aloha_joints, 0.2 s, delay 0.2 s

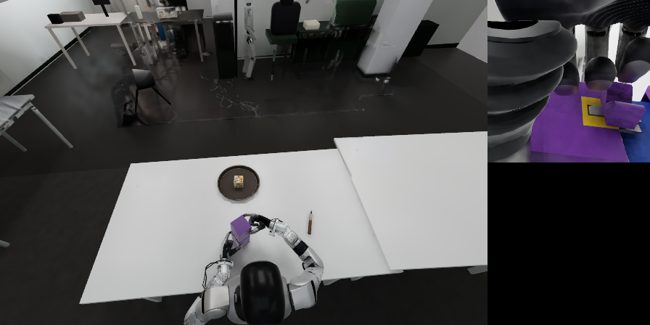R joints -27 -39 34 -6 39 8 25, 276 25 186, -50 87 0, -86 -50 -4, 68, tips -13 -63 135, -13 -146 129, 4 -79 86, 19 -84 84, 33 -87 74. L joints 18 32 -36 -26 -6 16 35, 260 74 61, 50 -82 -26, 85 52 0, 69, tips -18 58 138, -20 142 132, -1 79 85, 14 83 83, 28 83 77. Camera -73 42 1062, 64 -2 -77, -6 -100 -2
[0.308, 0.564, -0.631, -0.446, -0.106, 0.280, 0.607, 0.81, -0.018, 0.058, 0.138, -0.020, 0.142, 0.132, -0.001, 0.079, 0.085, 0.014, 0.083, 0.083, 0.028, 0.083, 0.077, -0.474, -0.676, 0.588, -0.100, 0.683, 0.145, 0.430, 0.80, -0.013, -0.063, 0.135, -0.013, -0.146, 0.129, 0.004, -0.079, 0.086, 0.019, -0.084, 0.084, 0.033, -0.087, 0.074]

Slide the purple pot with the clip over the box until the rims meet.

[0.308, 0.564, -0.631, -0.446, -0.106, 0.280, 0.607, 0.31, -0.019, 0.058, 0.138, -0.020, 0.142, 0.132, -0.001, 0.079, 0.085, 0.014, 0.083, 0.083, 0.028, 0.083, 0.077, -0.474, -0.647, 0.602, -0.035, 0.661, 0.115, 0.444, 0.29, -0.013, -0.062, 0.135, -0.013, -0.146, 0.129, 0.004, -0.079, 0.086, 0.019, -0.084, 0.084, 0.033, -0.087, 0.074]
